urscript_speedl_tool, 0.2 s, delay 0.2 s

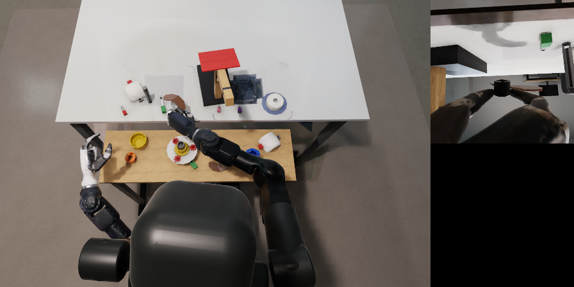R -131 988 533, -1 42 91, -100 -4 1, 18, tips -1 92 168, 6 135 172, -6 102 117, -26 105 118, -44 107 116. L -390 941 391, 62 -22 75, -78 -14 60, 46, tips -6 73 182, -5 140 187, 9 98 122, 27 101 123, 45 104 119. Camera 1085, 0 93 37, 100 0 0

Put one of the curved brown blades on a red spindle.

speedl(in_tool([0.079, -0.011, -0.101, -0.47, -0.20, -0.19]), a=5) # right
rq_move(255) # right
set_thumb([0.000, 0.000, 0.000]) # right
set_index([0.000, 0.000, 0.000]) # right
set_middle([0.000, 0.000, 0.000]) # right
set_ring([0.000, 0.000, 0.000]) # right
set_little([0.000, 0.000, 0.000]) # right
speedl(in_tool([0.000, 0.000, 0.000, 0.00, 0.00, 0.00]), a=5) # left
rq_move(112) # left
set_thumb([0.000, 0.000, 0.000]) # left
set_index([0.000, 0.000, 0.000]) # left
set_middle([0.000, 0.000, 0.000]) # left
set_ring([0.000, 0.000, 0.000]) # left
set_little([0.000, 0.000, 0.000]) # left
